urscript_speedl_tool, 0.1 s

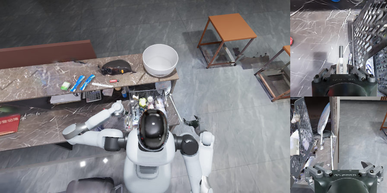R 396 1228 465, -17 58 80, 98 -1 22, 102. L -185 1305 505, 9 98 20, 99 -11 9, 29. Camera 1382, 0 88 48, 100 0 0

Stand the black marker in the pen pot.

speedl(in_tool([0.000, 0.000, 0.000, 0.00, 0.00, 0.00]), a=5) # right
rq_move(0) # right
speedl(in_tool([-0.009, -0.001, 0.015, 0.00, -0.02, -0.02]), a=5) # left
rq_move(179) # left
